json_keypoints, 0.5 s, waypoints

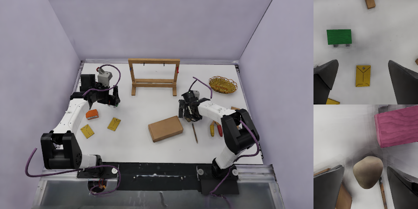R 313 -180 31, 41 -4 -91, -9 -100 1, 74. L 353 258 156, 61 -34 -72, -32 -93 17, 91. Camera -149 10 974, 50 0 -87, 1 -100 1
{"right": {"points": [263.6, -175.1, 140.3, 317.8, -133.8, 31.0, 309.0, -227.0, 31.5]}, "left": {"points": [280.6, 299.0, 241.7, 335.3, 206.1, 165.2, 371.2, 309.1, 146.0]}}

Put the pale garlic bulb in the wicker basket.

{"right": {"points": [268.1, -178.1, 136.3, 323.5, -137.5, 27.2, 312.9, -231.3, 27.7]}, "left": {"points": [280.6, 298.9, 241.6, 335.3, 206.0, 165.3, 371.2, 309.0, 145.9]}}
